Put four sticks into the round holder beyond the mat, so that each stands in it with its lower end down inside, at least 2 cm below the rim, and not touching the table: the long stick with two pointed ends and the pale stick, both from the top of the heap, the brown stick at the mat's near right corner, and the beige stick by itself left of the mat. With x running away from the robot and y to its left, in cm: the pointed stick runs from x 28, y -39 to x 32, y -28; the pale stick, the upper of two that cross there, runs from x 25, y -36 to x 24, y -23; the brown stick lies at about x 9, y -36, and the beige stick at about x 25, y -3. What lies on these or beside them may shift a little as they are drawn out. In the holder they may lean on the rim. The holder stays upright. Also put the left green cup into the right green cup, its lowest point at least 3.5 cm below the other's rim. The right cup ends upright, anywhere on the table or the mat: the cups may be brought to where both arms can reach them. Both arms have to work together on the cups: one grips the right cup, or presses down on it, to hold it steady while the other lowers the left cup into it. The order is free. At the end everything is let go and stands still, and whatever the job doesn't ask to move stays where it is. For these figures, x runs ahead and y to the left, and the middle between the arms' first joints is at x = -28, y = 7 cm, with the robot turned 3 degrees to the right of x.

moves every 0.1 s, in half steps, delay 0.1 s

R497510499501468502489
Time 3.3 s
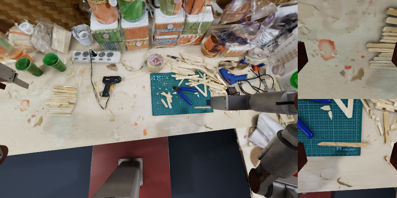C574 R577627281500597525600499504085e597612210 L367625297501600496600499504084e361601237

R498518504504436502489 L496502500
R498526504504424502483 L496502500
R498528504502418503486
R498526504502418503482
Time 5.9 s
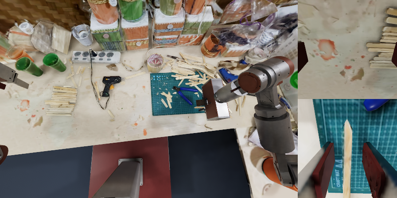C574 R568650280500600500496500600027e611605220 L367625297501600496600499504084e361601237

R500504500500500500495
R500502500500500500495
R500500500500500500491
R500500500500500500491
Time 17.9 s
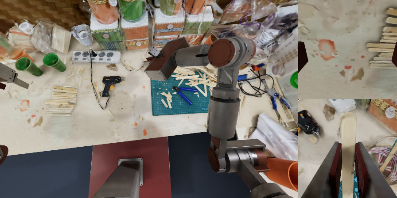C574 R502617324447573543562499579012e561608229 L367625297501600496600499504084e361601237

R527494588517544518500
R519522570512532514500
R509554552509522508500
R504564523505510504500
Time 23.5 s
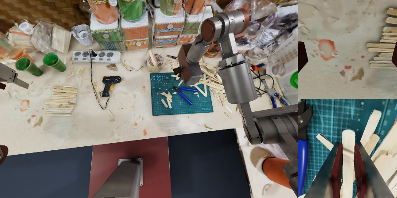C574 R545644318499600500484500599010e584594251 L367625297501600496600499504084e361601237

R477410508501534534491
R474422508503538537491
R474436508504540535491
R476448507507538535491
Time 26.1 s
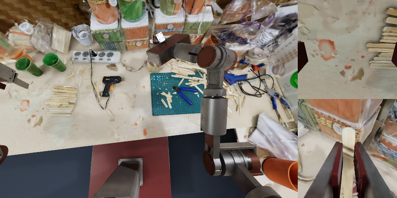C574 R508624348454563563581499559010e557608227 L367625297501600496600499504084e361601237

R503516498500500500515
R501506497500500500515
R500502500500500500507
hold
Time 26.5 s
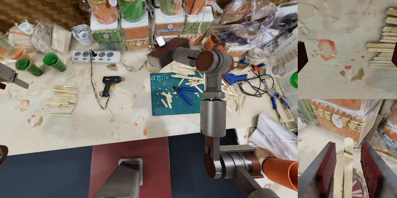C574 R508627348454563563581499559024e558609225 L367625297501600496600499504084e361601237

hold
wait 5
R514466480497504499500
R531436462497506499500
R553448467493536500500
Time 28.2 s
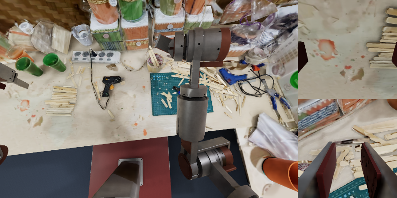C574 R537622339526581553587504451024e535600230 L367625297501600496600499504084e361601237

R563530494486578512500
R562534492488580516500
R557536495492578518500
R559538494492580518500e544454572
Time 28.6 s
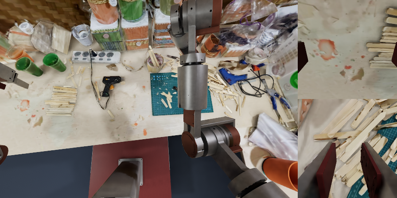C574 R551629338540589523541505409024e537590245 L367625297501600496600499504084e361601237

R561538493492580518500e559452575
R560534496492572518500
R549532497494566517500
R525516499496536509500
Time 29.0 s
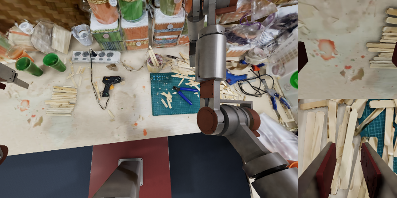C574 R563638336533594496484501401024e546581258 L367625297501600496600499504084e361601237

R507502500499506503500
hold
hold
hold
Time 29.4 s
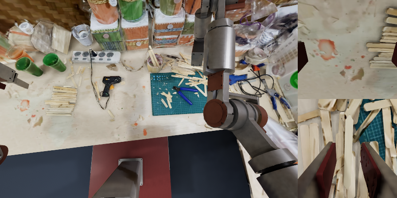C574 R566639336530595492474500403024e549578261 L367625297501600496600499504084e361601237

hold
R511516496505502520500
R521530493511504540500
R525540491511504540500
R521542493508504534500
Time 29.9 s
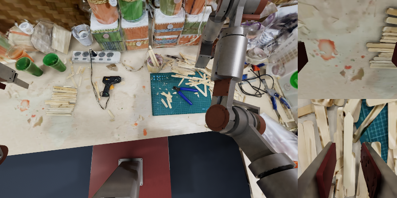C574 R568643335512599496474500403024e553583258 L367625297501600496600499504084e361601237

R513534495504502519500
R505526497
R500514500500500500476
R500504500500500500476
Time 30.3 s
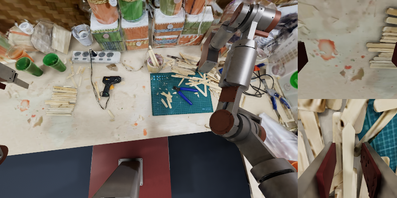C574 R570649334500600499473499404017e557587255 L367625297501600496600499504084e361601237

R502500499500500500491
R500500500500500500491
R500500500500500500491
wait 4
R497466499501496497491
R495432499501492497491
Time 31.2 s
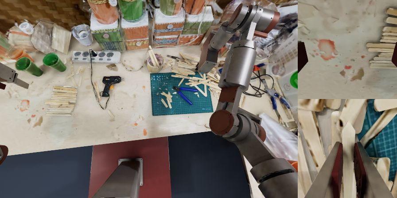C574 R570648334501600499473499404010e556587255 L367625297501600496600499504084e361601237

R475428496502466487491
R458432492505440476491
R450444489506434474491
R452456488503434473491
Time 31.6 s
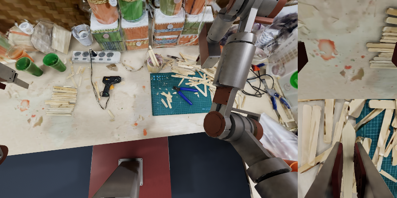C574 R564633333512599504505503400010e552587254 L367625297501600496600499504084e361601237

R452460488507432473491e496532470
R455462489512434477491e511540464
R456470488513434479491
R455472489516432479491
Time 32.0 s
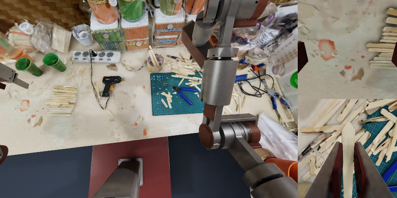C574 R554624331525595521555504417010e551594246 L367625297501600496600499504084e361601237

R456478491521432484491
R457482490523432484491
R459486489524434486491
R460486491523434487491e570542449
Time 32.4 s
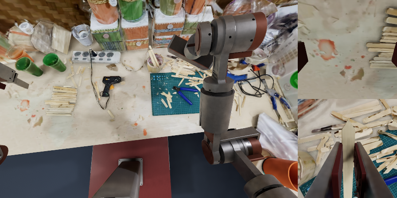C574 R544619329519586547590504456010e557604235 L367625297501600496600499504084e361601237

R465488490521438488491e573532458
R467488491519444489491
R483494494510472494491
hold
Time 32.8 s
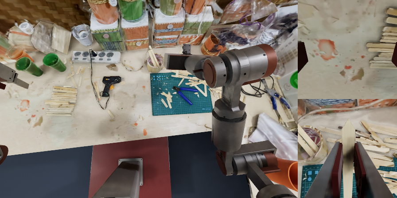C574 R536617327502577563600500497010e569610227 L367625297501600496600499504084e361601237

hold
hold
R466498524505486501491
R430492547513474502491
R406488561515466503491
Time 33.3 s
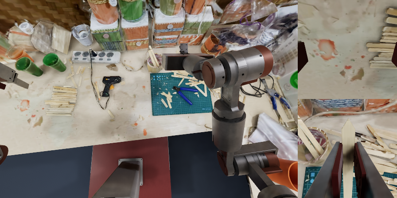C574 R531616330497575566600500505010e570610227 L367625297501600496600499504084e361601237

R395488567515462503491
R410510561513468502491
R429534552511476503491
R463556528505488501491
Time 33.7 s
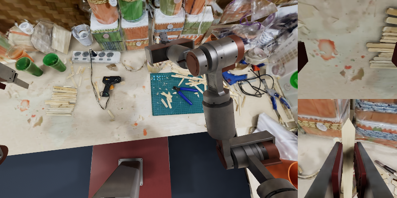C574 R512617344479567571596499529010e569608232 L367625297501600496600499504084e361601237

R491568505
R499558494
R503544494
R502522496500500500515
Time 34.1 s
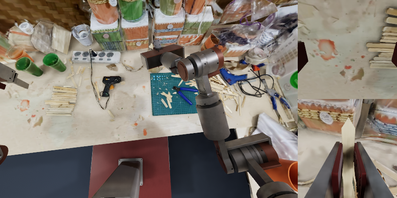C574 R508629345475566571594500533010e569610229 L367625297501600496600499504084e361601237

R501506497500500500515
R499500498500500500507
hold
hold
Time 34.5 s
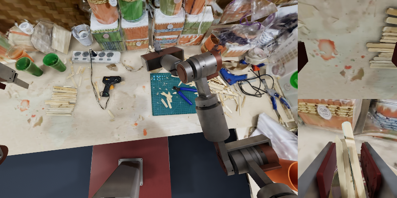C574 R508631345475566571594500533024e570610227 L367625297501600496600499504084e361601237

hold
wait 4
R507466475 L518488527
R513434451503496501500 L536476555
R498450416508480507515 L547474574503494501500
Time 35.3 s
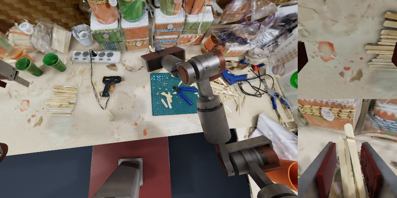C574 R509625341475566571594499534024e572611225 L369624300501600495600499504084e363599240

R479480387515464510515 L553478580503490501500
R469510377518456511522 L555488584503484501500
R464522378519454512517 L555494584504480500500
R465530375515454514519 L555498584504478500500
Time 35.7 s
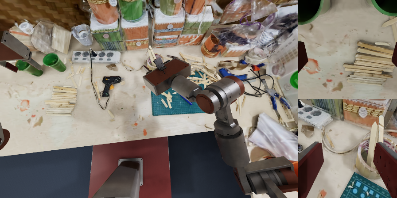C574 R504622318451555568581500558053e588615210 L380621317501600497599500514084e371590252

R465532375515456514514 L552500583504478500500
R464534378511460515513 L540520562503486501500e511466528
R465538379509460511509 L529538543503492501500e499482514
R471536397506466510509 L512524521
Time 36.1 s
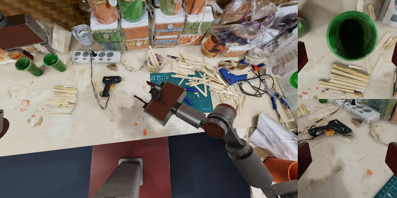C574 R495628291426542552557499582076e609612196 L390623332501600500596499527084e377581259

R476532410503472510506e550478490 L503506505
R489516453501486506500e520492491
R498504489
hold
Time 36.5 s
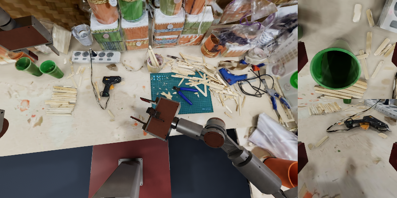C574 R491633276416536540543500590083e619608194 L390626334501600501596499528084e377581259

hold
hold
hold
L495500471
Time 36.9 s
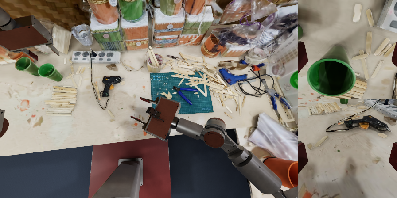C574 R491633276416536540543500590083e619608194 L390626334501600501596499528084e376582259

L489500441
L488506431
L489504433
L493502460e485522478
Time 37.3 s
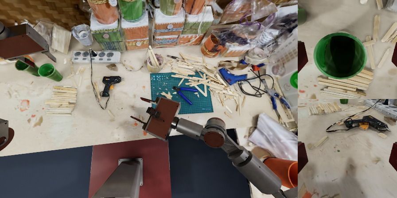C574 R491633276416536540543500590083e619609194 L389625323501600501596499528084e376588253

L498502489e486504496
hold
hold
hold
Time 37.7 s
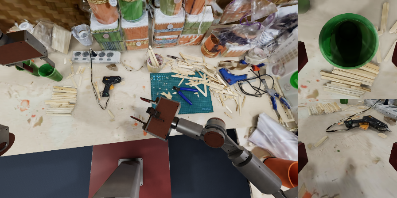C574 R491633276416536540543500590083e619609194 L388626319501600500596499528084e374592250

L500520500
L499538498
L498540497
L499534498
L500518500498502501495
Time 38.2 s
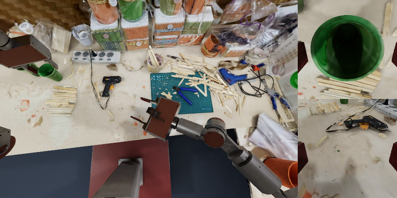C574 R491633276416536540543500590083e619609194 L388632320501600501596499528084e373593249

L499506498498502501495
L500500500500500500490
L500500500500500500490
L500500500500500500490
